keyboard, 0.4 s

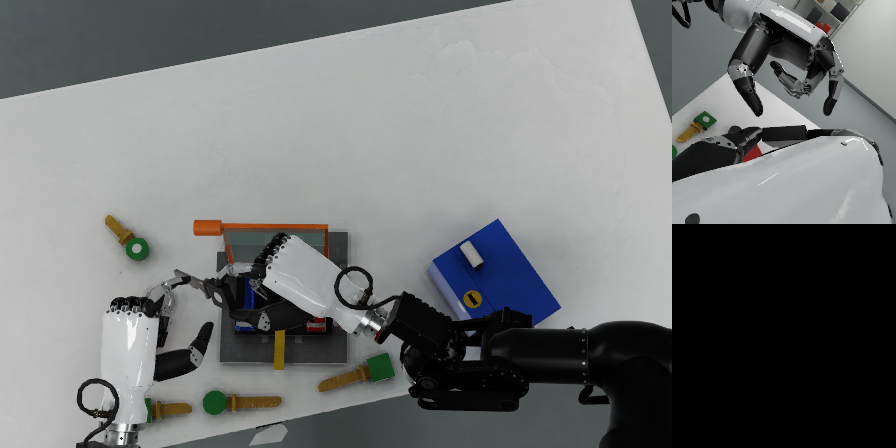R -135 1028 175, -93 30 -20, -35 -57 74, 35, tips -18 113 202, -19 173 220, -32 110 174, -53 115 167, -72 125 156. L -172 1024 164, 77 29 57, -34 -57 75, 58, tips 29 101 189, 31 193 198, 39 126 148, 60 131 142, 81 134 135. Camera 1276, 0 97 25, 100 0 0

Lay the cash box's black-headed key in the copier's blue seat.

R> f1 x35 L> x2
